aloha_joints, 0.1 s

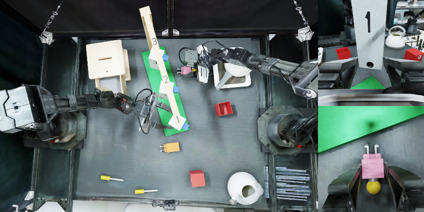R joints -46 21 26 67 30 -99, 259 -76 18, -1 63 -78, 100 -2 -3, 36. L joints 20 15 43 46 -61 -22, 31 -10 136, -33 -94 -12, -94 33 0, 43. Camera 3 2 851, 11 5 -99, 1 -100 -5
[0.355, 0.259, 0.748, 0.806, -1.057, -0.376, 0.66, -0.801, 0.368, 0.448, 1.169, 0.515, -1.735, 0.55]

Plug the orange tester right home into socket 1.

[0.224, 0.214, 0.835, 0.440, -1.001, -0.201, 0.49, -0.811, 0.370, 0.441, 1.171, 0.511, -1.734, 0.38]
